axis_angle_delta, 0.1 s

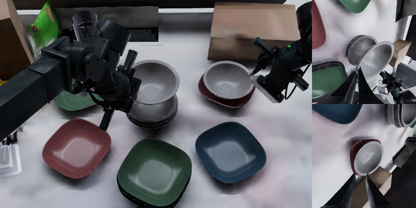R 542 -260 94, 28 44 -85, 45 72 52, 27. L 448 46 141, 38 -31 -87, 78 -40 48, 4. Camera 7 0 708, 60 0 -80, -3 -100 -2

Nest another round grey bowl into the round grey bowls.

right position: 0.0 0.0 -0.1; rotation: -0.93 0.34 0.16 0.1; gripper: 2.6
left position: 0.0 0.0 0.0; rotation: -0.29 0.92 -0.25 0.1; gripper: 0.0
